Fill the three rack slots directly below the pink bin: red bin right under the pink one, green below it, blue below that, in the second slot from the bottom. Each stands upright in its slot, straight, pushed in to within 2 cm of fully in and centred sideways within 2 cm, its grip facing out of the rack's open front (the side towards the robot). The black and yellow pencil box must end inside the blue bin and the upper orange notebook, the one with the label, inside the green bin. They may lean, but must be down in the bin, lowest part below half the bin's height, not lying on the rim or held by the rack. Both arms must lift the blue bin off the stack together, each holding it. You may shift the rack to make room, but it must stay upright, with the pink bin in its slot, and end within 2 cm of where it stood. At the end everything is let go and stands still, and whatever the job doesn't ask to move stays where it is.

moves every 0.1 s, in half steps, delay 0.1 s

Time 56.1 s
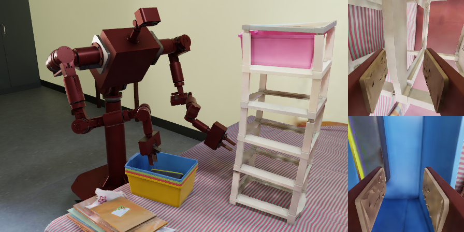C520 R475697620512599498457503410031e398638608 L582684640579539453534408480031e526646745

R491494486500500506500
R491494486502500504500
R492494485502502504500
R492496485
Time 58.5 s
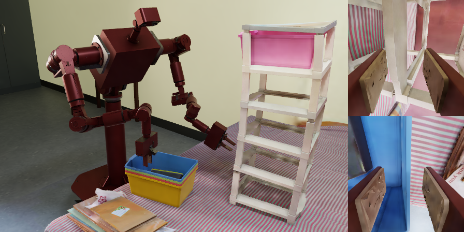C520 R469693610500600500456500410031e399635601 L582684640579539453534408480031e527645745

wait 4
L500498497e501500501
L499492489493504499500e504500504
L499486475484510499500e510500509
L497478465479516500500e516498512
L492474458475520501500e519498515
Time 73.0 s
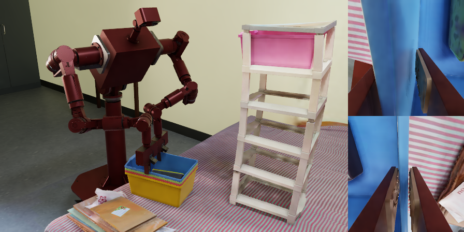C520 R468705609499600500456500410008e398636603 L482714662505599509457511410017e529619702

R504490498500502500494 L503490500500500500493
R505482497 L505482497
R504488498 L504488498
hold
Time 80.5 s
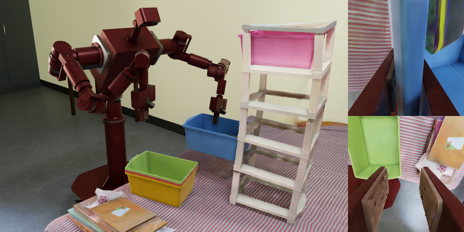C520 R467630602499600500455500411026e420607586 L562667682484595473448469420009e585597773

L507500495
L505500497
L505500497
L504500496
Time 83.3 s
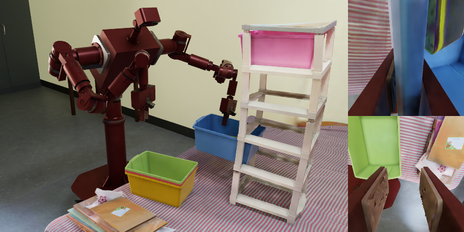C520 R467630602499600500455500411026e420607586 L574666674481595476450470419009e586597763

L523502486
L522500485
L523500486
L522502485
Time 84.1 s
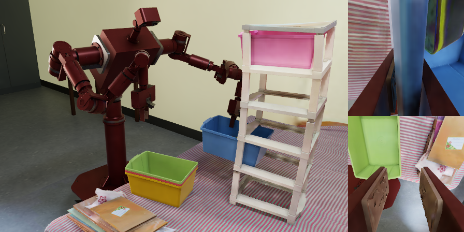C520 R467630602499600500455500411026e420607586 L584667668480595476451469418009e586596756

L514500491
L521502486
L522502485
L522502485
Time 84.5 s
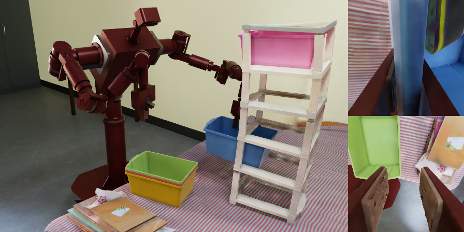C520 R467630602499600500455500411026e420607586 L588667666480595476451469419009e586595752

L523500483
L522500485
L522502485
L514502488
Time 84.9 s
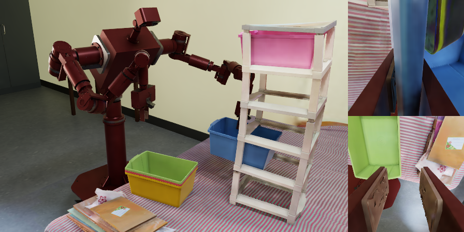C520 R467630602499600500455500411026e420607586 L593667663480595476451469419009e585594748

L504500496500500500522
L500500500500500500522
L500500500500500500509
hold
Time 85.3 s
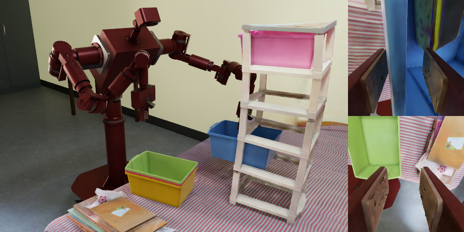C520 R467630602499600500455500411026e420607586 L594667661480595476451469419030e585594746

hold
hold
hold
hold
L500456518500500500515
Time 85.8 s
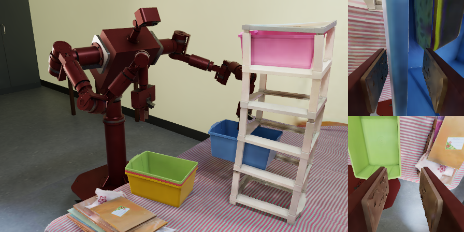C520 R467630602499600500455500411026e420607586 L594667661480595476451469419030e586593747

L499412537500500500515
L479408538500500500529
L457418536500500500525
L473456521500500500505
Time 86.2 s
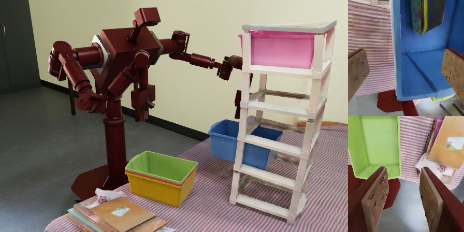C520 R467630602499600500455500411026e420607586 L590651667480595476451469419067e588589753

L495488506
hold
hold
L487506494501502496500e498504490
L446516476505510488500e493512466
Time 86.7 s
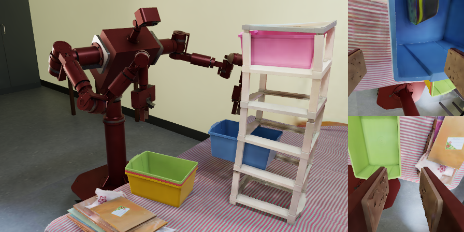C520 R467630602499600500455500411026e420607586 L587647669480595476451469419070e588588755

L398522454507520480500e484522434
L358518437503526473500e473530411
L330506428494528471500e461536400
L318490430483528474500e452536401
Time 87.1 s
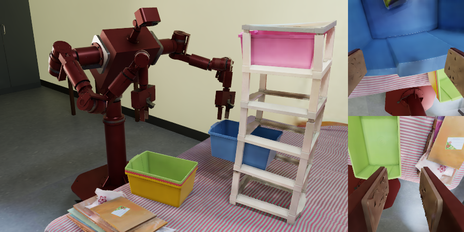C520 R467630602499600500455500411026e420607586 L564651658493598480436480426070e584592742

L330476441475524483500e452532416
L350468457474518490500e454526432
L405476477483510495500e469516459
L464492492494506497500e488506484
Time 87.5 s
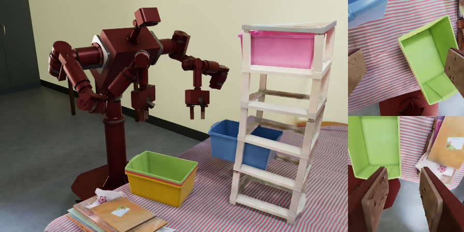C520 R467630602499600500455500411026e420607586 L531646647500594465424478439070e576598726

L493498499
hold
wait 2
L506508503500498497500e499502501
L520528507502490489500e497504497
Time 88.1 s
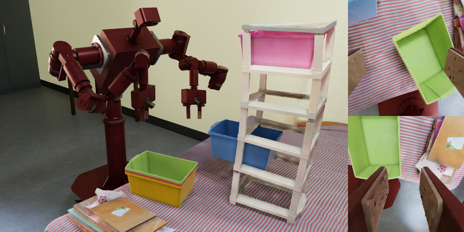C520 R467630602499600500455500411026e420607586 L529646647501593464423478441070e574599724

L538550515506480478500e491506492
L549562523504476469500e488510489
L558566528501474460500e485512487
L560560529495472458500e482514487
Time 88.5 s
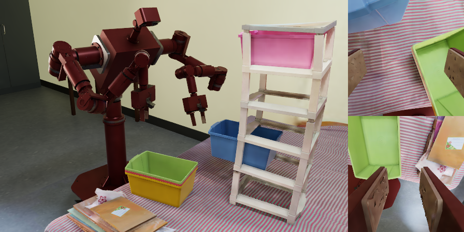C520 R467630602499600500455500411026e420607586 L538657651524592468430493429070e572601722

L555550528488476457500e481518485
L547538526482482457500e479520487
L534526522477486463500e481520488
L519518517474492469500e482518490
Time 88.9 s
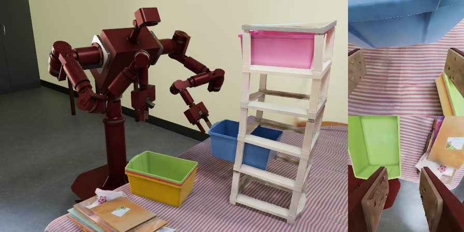C520 R467630602499600500455500411026e420607586 L549667657556575466444505417070e568604720

L509510514476498476500e484516494
L502506510481500483500e490514496
L502502504488500492500e494508497
L499500501e499502499
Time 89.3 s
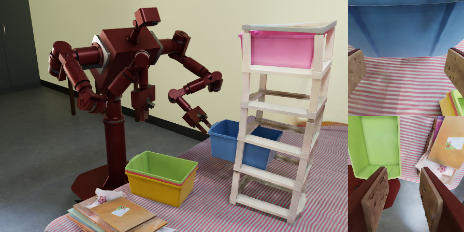C520 R467630602499600500455500411026e420607586 L551669659568560457447500415070e565607718

hold
hold
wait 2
L511500494
L521500489
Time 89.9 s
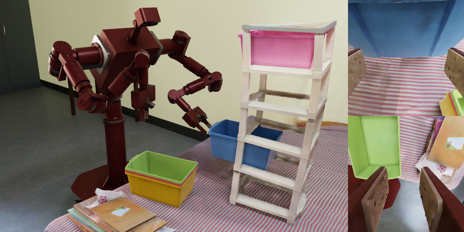C520 R467630602499600500455500411026e420607586 L551669659568559457447499415070e565607718

L523500486
L525500485
L525500485e511502518
L526500486e511504521
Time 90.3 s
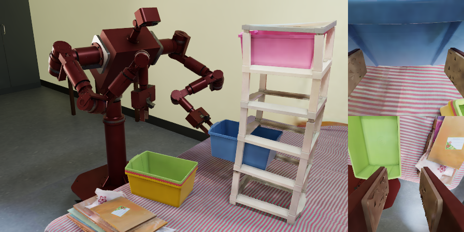C520 R467630602499600500455500411026e420607586 L556669656568559456447499415070e568605719

L523502489
L515500492
L514496491500502503500
L521494489
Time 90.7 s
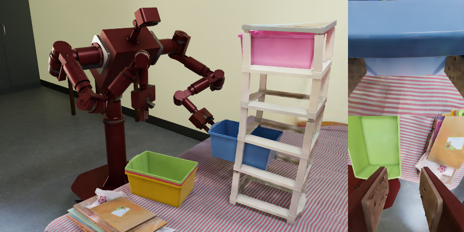C520 R467630602499600500455500411026e420607586 L560669654568559456446499416070e569605721

L526492486503500503500
L525494487506500503500
L525492487e511494512
L523496486e509500514
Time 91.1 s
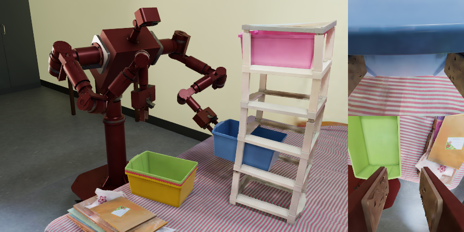C520 R467630602499600500455500411026e420607586 L565667651566561457446500416070e572601723

L523502486
L523502486
L523500486
L523500486
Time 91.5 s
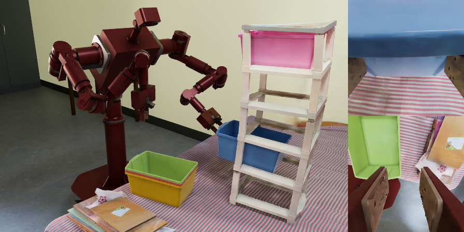C520 R467630602499600500455500411026e420607586 L570667648566562457446500416070e573601724

L525502485
L525502485
L523502486
L516500491
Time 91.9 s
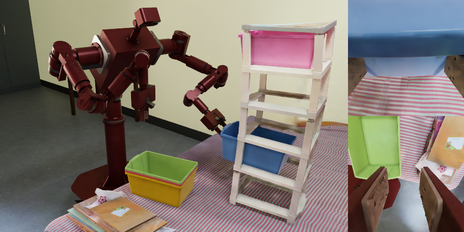C520 R467630602499600500455500411026e420607586 L575668645566562457446500416070e574599724

L516500491
L521500486
L523500486
L523502486
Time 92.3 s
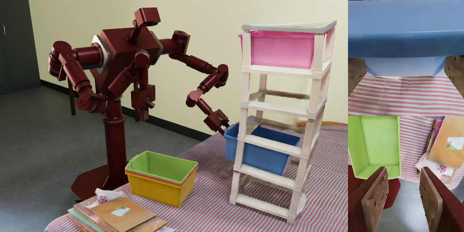C520 R467630602499600500455500411026e420607586 L579668642566562457446500416070e575598724

L525502485
L525502485
L523500486
L523500486
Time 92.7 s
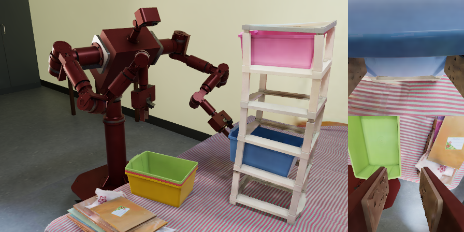C520 R467630602499600500455500411026e420607586 L584668639566562457446500416070e576596724

L514500491
L514502491
L521502486
L525500485
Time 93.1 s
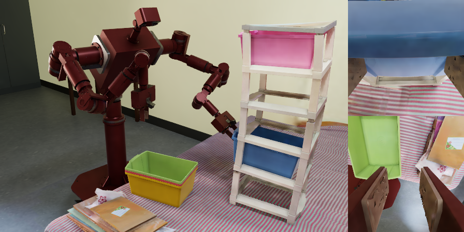C520 R467630602499600500455500411026e420607586 L588669637566562457446500416070e576595724

L525500485
L523502486
L522502485
L525502485
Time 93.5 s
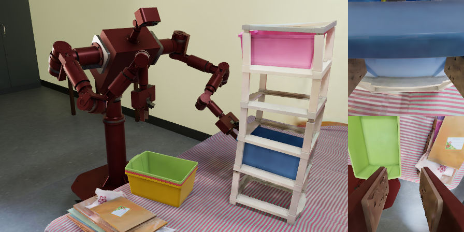C520 R467630602499600500455500411026e420607586 L593669634566562457446500416070e576594723

L523500486
L514500491
L495500503
L482500511
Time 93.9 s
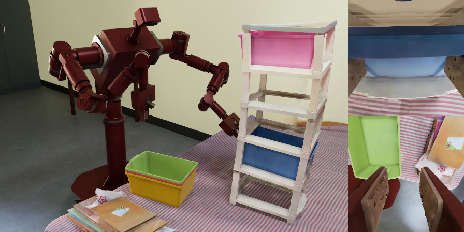C520 R467630602499600500455500411026e420607586 L596669631566562457446500416070e576594722

L481500512
L485500511
L486500509
L474478517501500501460
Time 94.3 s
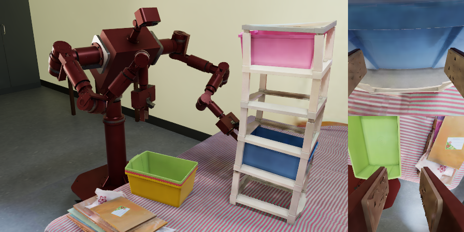C520 R467630602499600500455500411026e420607586 L593669634566562457446500416070e576594723

L460454526501500501460
L475466515500500500485
L495492503
hold
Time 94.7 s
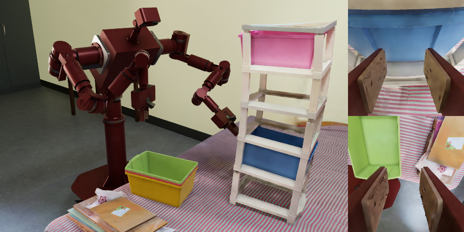C520 R467630602499600500455500411026e420608586 L587663637566562457446500416031e577592724

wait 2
R501504501503498500500e499502499
R503516503510496501500e492510500
R503530505521492500500e485522502
R503542508531490498500e473534503
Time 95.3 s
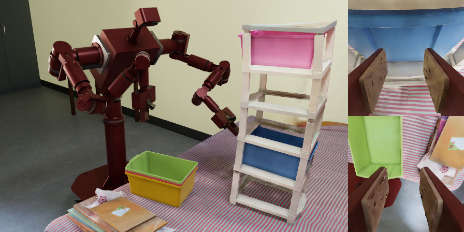C520 R468632602499600505458505410026e419609587 L587663637566562457446500416031e577592724

R502552510537492495500e465542503
R502562510545492492500e455550505
R502570507549492487500e448556507
R501574501551498482500e440558510
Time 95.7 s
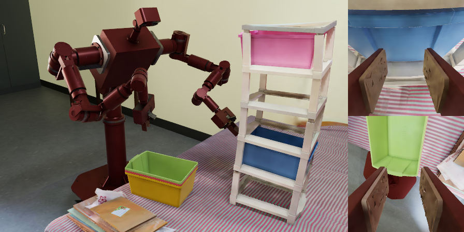C520 R469643604503594535466533412026e411619587 L587663637566562457446500416031e577592724

R501576493552506475500e431560514
R496578480549512469500e425560518
R490582464544520467500e419558521
R480588447536530465500e412552523
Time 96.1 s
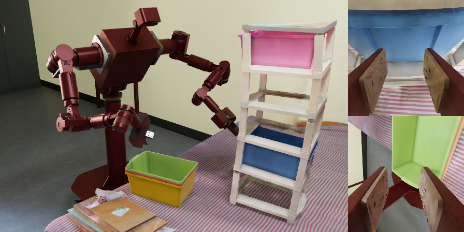C520 R469659602523572565474569433026e396631591 L587663637566562457446500416031e577592724

R466592430528538463500e408548525
R449596414518544468500e408542528
R431600400508548473500e408534528
R412600391499550477500e409526526
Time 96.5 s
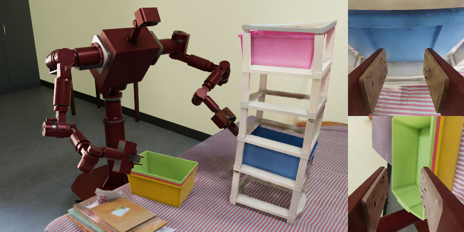C520 R461679585559549564480586452026e378640596 L587663637566562457446500416031e577592724

R395598390492552485500e412520526
R381594390487550491500e418512526
R370584399484544497500e427506521
R369572409483540501500e434502519
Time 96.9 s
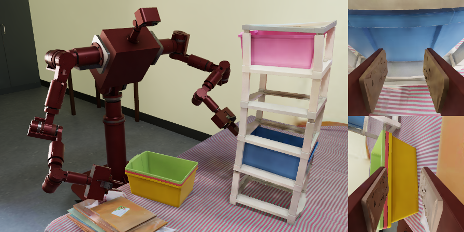C520 R439699562583545534473585454026e360644601 L587663637566562457446500416031e577592724

R378560423483534504500e443500519
R398544443486526506500e457498515
R423530460489520506500e468500512
R452518476492512503500e481500507
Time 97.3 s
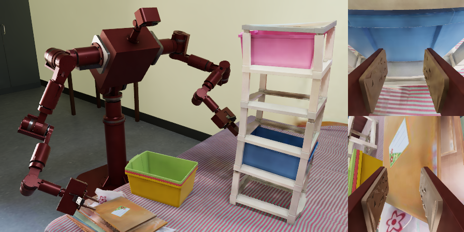C520 R416710547586550509460578452026e349644604 L587663637566562457446500416031e577592724

R481508491e493498502
R496502499
hold
hold
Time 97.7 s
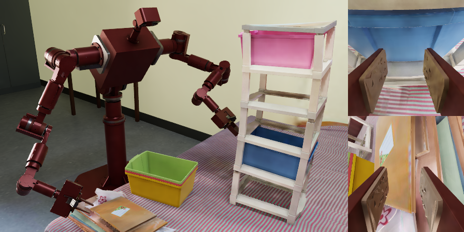C520 R412712545586550505458577452026e348644605 L587663637566562457446500416031e577592724

hold
R511506499
R521512500
R524514500
R524514500
R525514499501500501500
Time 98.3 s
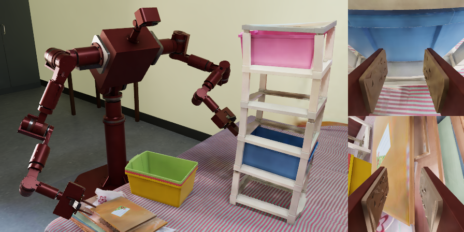C520 R415714545586551504457577452026e350645604 L587663637566562457446500416031e577592724

R525514499
R524512500
R513508501500500500474
R501502499500500500474
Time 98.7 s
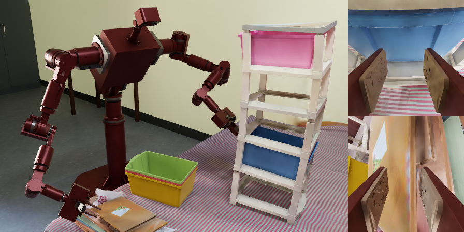C520 R420717545586551505457577452022e354645603 L587663637566562457446500416031e577592724

R499502499500500500483
R499502499500500500483
R503464508500500500483
R508428518
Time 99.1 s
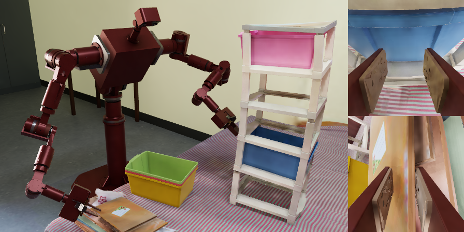C520 R420716545586551505457577452017e354645604 L587663637566562457446500416031e577592724

R514422526500498500486
R516430533500498500488
R520434537500500500490
R525438541500500500492
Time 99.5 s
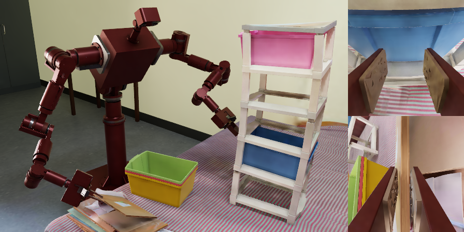C520 R424700550586551505457577452009e346647613 L587663637566562457446500416031e577592724

R518422540500500500493
R506404535500500500494
R502396534497500500494
R503400532
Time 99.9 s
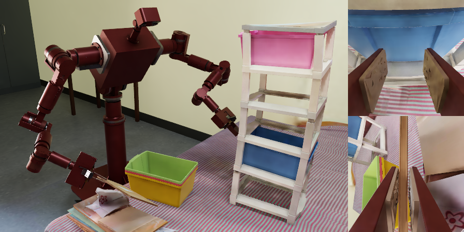C520 R427682558586551505457577453007e341647621 L587663637566562457446500416031e577592724

R502442518
R500486506
hold
hold
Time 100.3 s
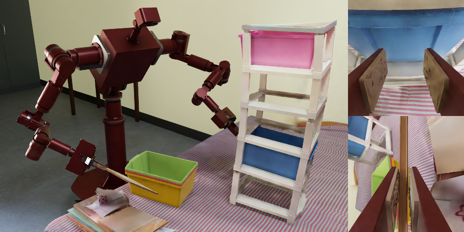C520 R427672561586551505457576452007e338646622 L587663637566562457446500416031e577592724

hold
R512502514503496500494e504500498
R541510550504486498494e514504502
R573514598505474497494e527508508
R596508635507464495494e537510512
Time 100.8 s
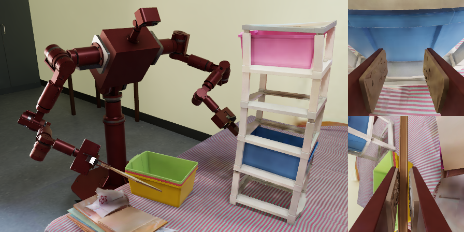C520 R433673569585551512460578451007e340647623 L587663637566562457446500416031e577592724

R601500657508458494494e543510512
R594488665507458493494e543510515
R578480653502460491494e539508513
R555478625501468493494e532506510
